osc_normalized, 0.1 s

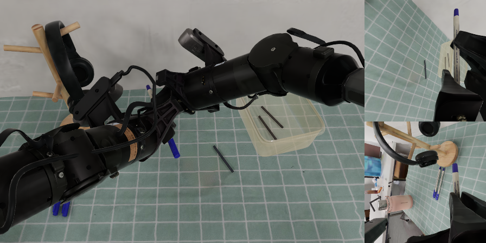R 381 89 233, 21 80 -57, 21 -61 -77, 8. L 324 83 235, 65 -34 -68, 26 -74 62, 25. Camera 35 38 641, 60 2 -80, -1 -100 -4

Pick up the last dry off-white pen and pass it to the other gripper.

[0.000, 0.000, 0.000, 0.000, 0.000, 0.000, 1.00, 0.005, -0.004, -0.007, 0.000, 0.000, 0.000, 0.51]
